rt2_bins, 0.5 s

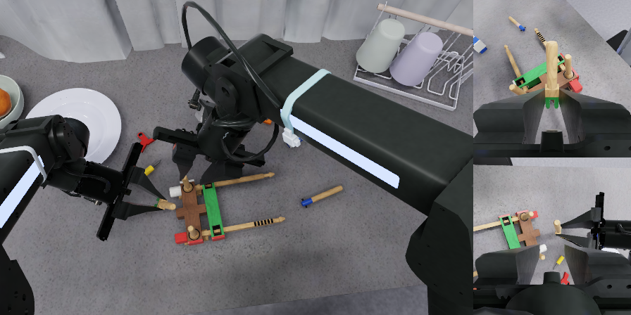R 354 16 220, -14 51 -85, 33 83 44, 33. L 359 89 125, -32 -66 -68, -81 56 -16, 17. Camera 157 6 756, 36 -11 -92, -29 -96 1

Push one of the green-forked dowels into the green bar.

0 128 128 128 128 128 128 165 123 117 137 142 176 170 255
